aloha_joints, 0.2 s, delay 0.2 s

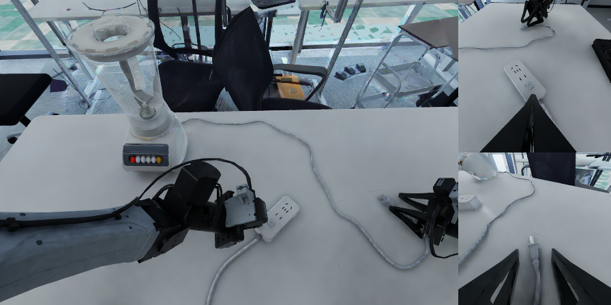R joints -54 131 81 -60 -62 -112, 321 -422 30, 61 65 -45, 72 -69 -1, 50. L joints -36 94 33 17 37 30, 234 -61 62, 12 -83 -55, -99 -14 1, 0. Camera 83 -23 536, 58 6 -81, 8 -100 -2
[-0.621, 1.636, 0.577, 0.292, 0.652, 0.519, 0.00, -0.948, 2.295, 1.416, -1.054, -1.074, -1.960, 0.51]

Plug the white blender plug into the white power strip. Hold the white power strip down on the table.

[-0.629, 1.701, 0.555, 0.382, 0.646, 0.511, 0.00, -0.942, 2.379, 1.417, -1.046, -1.168, -2.031, 0.36]
